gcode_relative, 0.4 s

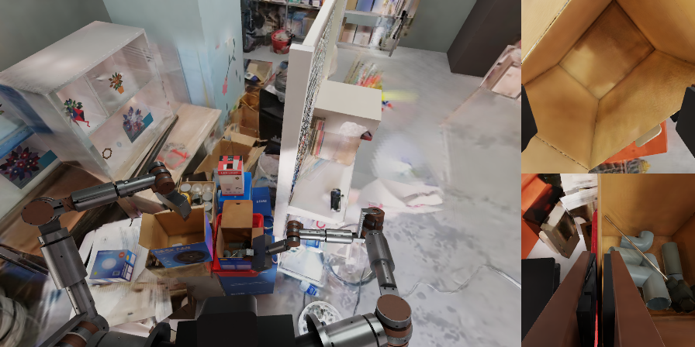R 361 -13 273, 7 71 -70, 100 -7 3, 3. L 468 247 536, 1 0 -100, -63 -78 0, 72. Camera -72 -57 1453, 62 -4 -78, -6 -100 0

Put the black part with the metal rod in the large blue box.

T1 G91 G1 X-1.4 Y-1.9 Z65.7 A0.0 B0.0 C0.0 S0.0
T2 G91 G1 X-20.9 Y-92.5 Z-1.9 A-0.1 B0.1 C-3.3 S72.0
